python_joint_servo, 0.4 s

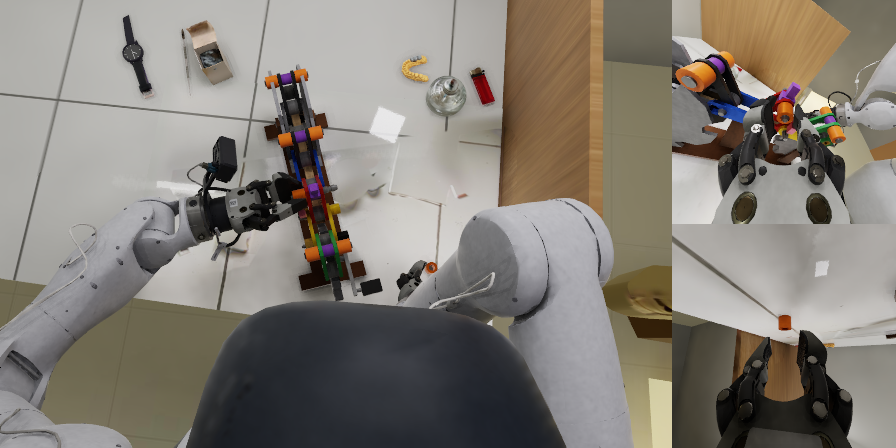R joints 20 -105 -69 -117 -43 -1 60, 305 -145 50, 52 -23 -82, 40 92 0, 36. L joints 69 -42 -46 -89 23 -47 4, 394 102 202, 35 -94 2, -81 -30 50, 23. Camera 177 14 1030, 21 2 -98, 11 -99 0
right.servo_j([0.351, -1.833, -1.212, -2.051, -0.758, -0.025, 1.041])
right.gripper.move(0.036)
left.servo_j([1.202, -0.738, -0.808, -1.547, 0.409, -0.820, 0.065])
left.gripper.move(0.023)

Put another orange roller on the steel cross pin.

right.servo_j([0.322, -1.827, -1.235, -2.010, -0.777, -0.028, 1.023])
right.gripper.move(0.037)
left.gripper.move(0.000)
